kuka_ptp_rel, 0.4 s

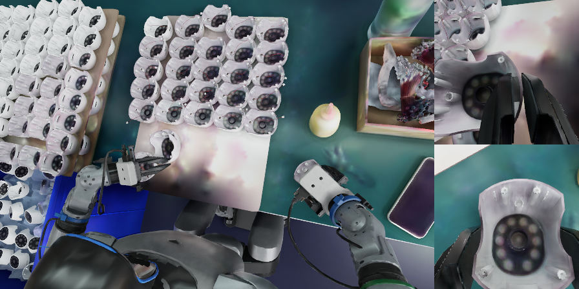R joints 5 -99 34 -18 56 -7 21, 209 -221 38, 45 48 -75, 80 -60 10, 61. L joints 24 57 21 -39 -22 9 -57, 188 121 93, 37 -79 -48, -92 -26 -29, 8. Camera 168 -186 709, 12 29 -95, 17 -95 -27

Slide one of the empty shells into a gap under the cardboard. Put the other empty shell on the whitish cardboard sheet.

R: PTP_REL {A1 -1.19, A2 0.46, A3 -0.23, A4 -3.06, A5 0.09, A6 3.55, A7 -2.54}
R: GRIP(20.3)
L: PTP_REL {A1 3.87, A2 -2.27, A3 4.47, A4 0.99, A5 -0.72, A6 -1.60, A7 -1.06}
L: GRIP(0.0)
